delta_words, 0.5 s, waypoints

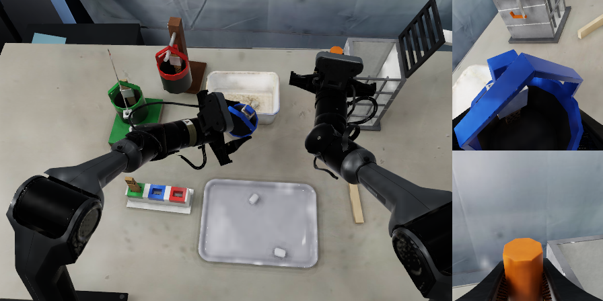R 204 624 513, 20 15 97, 98 -1 -20, 24. L 9 730 430, 76 46 46, 31 37 -88, 74. Camera 850, -2 90 44, 100 3 0

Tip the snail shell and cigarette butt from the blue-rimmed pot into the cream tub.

R right 0 close 24 L right 4 down 44 near 25 tipnear 22 ccw 7 tipright 4 close 24
